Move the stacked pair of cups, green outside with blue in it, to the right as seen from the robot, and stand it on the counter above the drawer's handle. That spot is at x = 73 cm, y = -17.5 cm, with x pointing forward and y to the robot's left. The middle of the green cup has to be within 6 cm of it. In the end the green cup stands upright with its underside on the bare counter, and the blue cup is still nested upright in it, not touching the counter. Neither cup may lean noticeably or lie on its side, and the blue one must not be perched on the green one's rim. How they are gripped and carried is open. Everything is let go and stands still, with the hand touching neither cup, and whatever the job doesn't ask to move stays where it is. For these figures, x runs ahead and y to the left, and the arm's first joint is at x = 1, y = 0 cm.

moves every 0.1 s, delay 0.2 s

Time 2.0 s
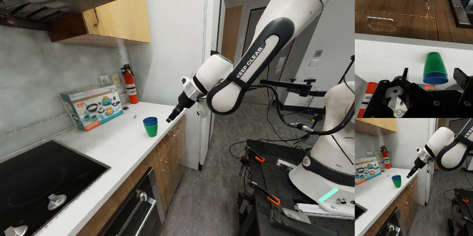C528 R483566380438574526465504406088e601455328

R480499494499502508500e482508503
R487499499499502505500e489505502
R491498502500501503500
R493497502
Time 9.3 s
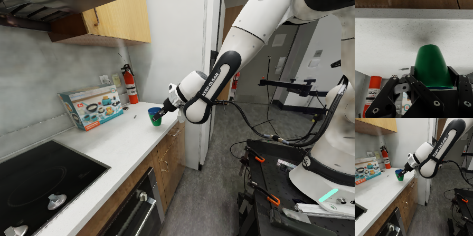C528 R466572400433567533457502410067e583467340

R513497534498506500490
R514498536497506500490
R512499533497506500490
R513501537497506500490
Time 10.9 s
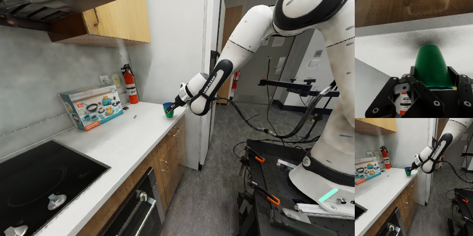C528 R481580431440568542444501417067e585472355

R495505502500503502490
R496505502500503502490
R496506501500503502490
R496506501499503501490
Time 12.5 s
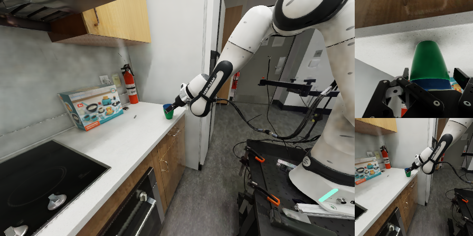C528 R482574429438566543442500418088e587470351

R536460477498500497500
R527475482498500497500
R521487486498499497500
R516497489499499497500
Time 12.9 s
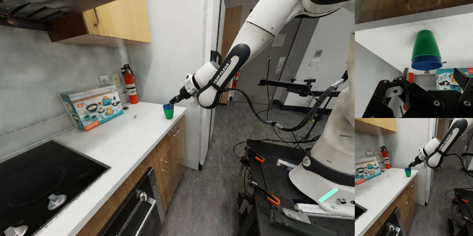C528 R489561425438565544441500419088e596461345

R513502491499499497500
R512502493
R510500493
R509498495
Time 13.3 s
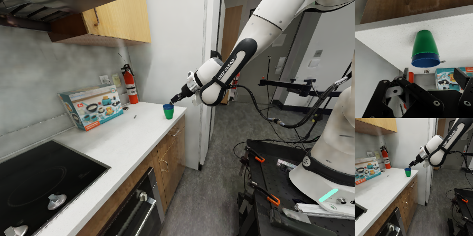C528 R490561424439566544442499419088e598460343

R507497496
R505497497
R502499498
hold
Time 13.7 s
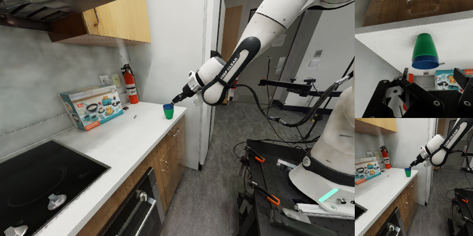C528 R493560423440567543442501418088e600459342

hold
R498501501
R498501502
R498501502
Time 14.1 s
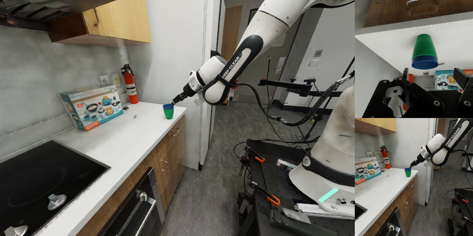C528 R493560422440567543442500418088e600458341

R498501502
R498501502
R498501502
R498501502
R498501501
R497501501
R497501501
R497501501
R498500501
R498500501
R498499501
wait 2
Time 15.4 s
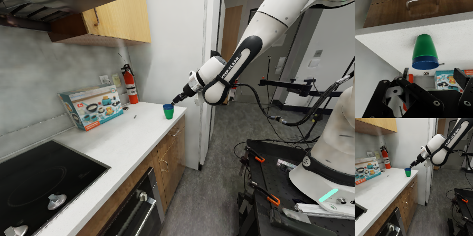C528 R493561422440567543442500418088e600458342

hold
hold
hold
hold
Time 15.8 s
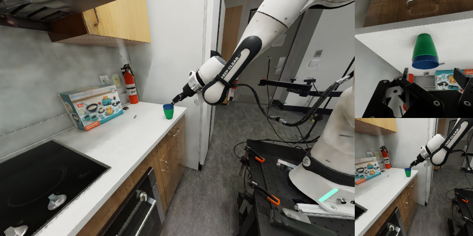C528 R493560423440567543442500418088e600459342

hold
hold
hold
hold
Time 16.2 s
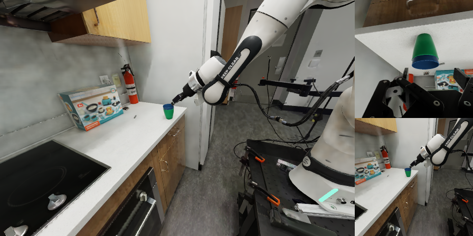C528 R493560423440567543442500418088e600459342

hold
hold
hold
hold
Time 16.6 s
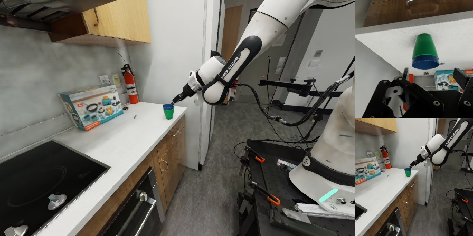C528 R493560423440567543442500418088e600459342

hold
hold
hold
hold
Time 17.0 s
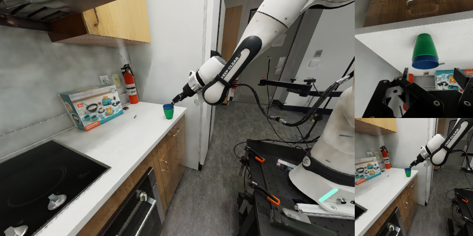C528 R493560423440567543442500418088e600459342

done
